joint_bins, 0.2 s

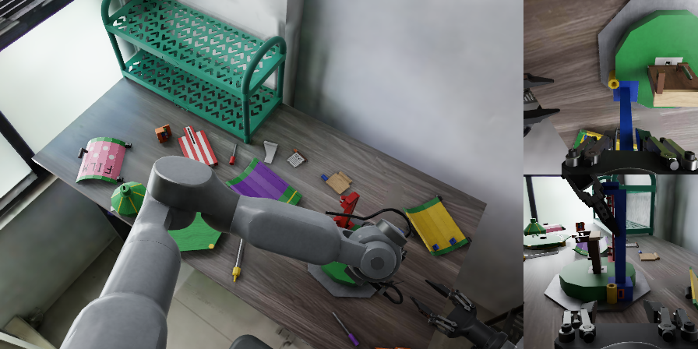R joints -40 50 -9 57 35 21 -63, 508 -113 64, 26 93 -27, 96 -27 0, 60. L joints -2 -62 59 -97 67 -24 64, 536 3 134, 49 -12 -86, 23 97 0, 26. Camera 62 53 1073, 43 28 -86, 54 -84 0

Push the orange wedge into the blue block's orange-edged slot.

142 128 121 112 124 138 95 94 125 133 124 113 119 128 140 75
